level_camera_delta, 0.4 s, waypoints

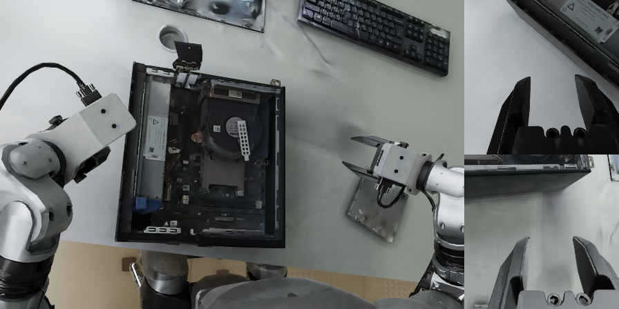R 392 528 138, -49 76 43, 23 -36 90, 41. L -40 546 136, 35 81 48, 66 14 -74, 43. Camera 700, 29 93 21, 95 -30 0

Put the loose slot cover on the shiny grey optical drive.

R460505507506453469499 L524495494493530518499
